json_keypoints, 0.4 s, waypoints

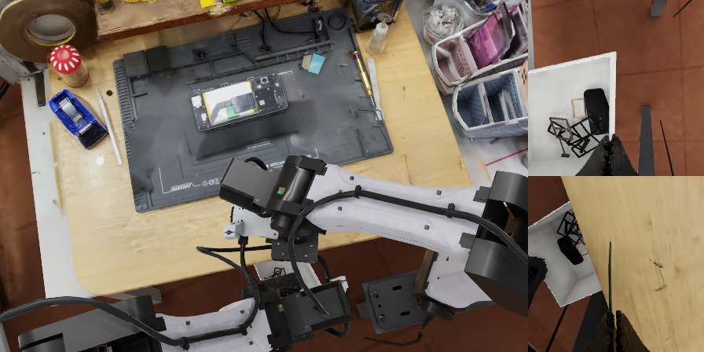R 129 -45 52, -6 4 -100, 95 -30 -7, 5. L 43 -22 -31, 18 -19 -97, -98 -3 -18, 2. Camera -3 -2 868, 29 -2 -96, -23 -97 -5
{"right": {"points": [136.7, -49.1, 171.3, 117.2, -41.2, 52.5, 140.7, -48.5, 50.7]}, "left": {"points": [21.8, 0.5, 84.4, 32.2, -22.6, -33.4, 54.3, -21.9, -29.5]}}

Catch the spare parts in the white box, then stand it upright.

{"right": {"points": [144.5, -95.0, 185.0, 146.9, -96.8, 64.6, 166.5, -101.9, 66.8]}, "left": {"points": [0.9, 6.4, 93.5, 11.4, -16.5, -24.3, 31.7, -15.9, -20.8]}}
